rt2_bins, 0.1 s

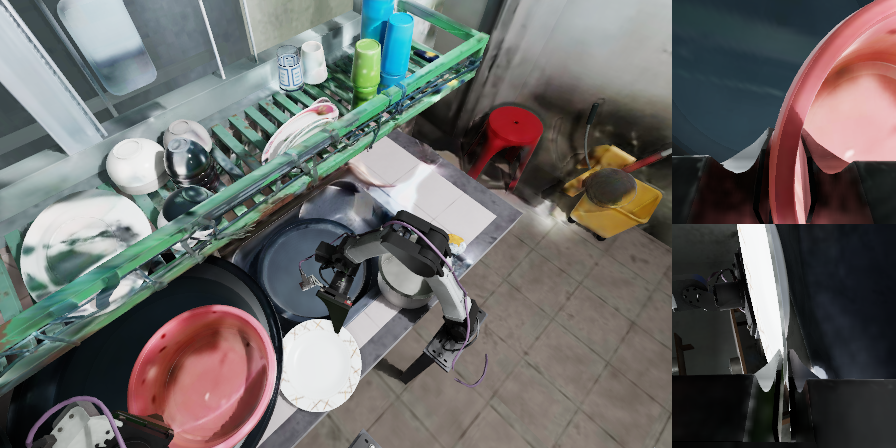R 250 -2 27, -28 90 -34, 22 -28 -93, 3. L 322 392 285, 75 -9 -66, 10 -97 24, 19. Camera 72 188 966, 37 -39 -84, -73 -68 0

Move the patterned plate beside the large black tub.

0 128 128 128 128 128 128 255 128 128 128 128 128 128 255
